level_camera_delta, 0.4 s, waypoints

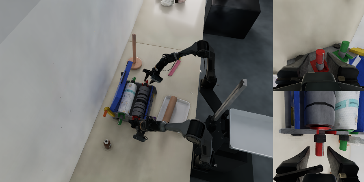R 87 1155 830, -48 86 -16, -87 -45 22, 43. L -5 1157 470, -37 87 34, -87 -45 21, 44. Camera 1234, 0 84 54, 100 0 0

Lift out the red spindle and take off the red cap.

R495510498501498501501 L496508506501500501501
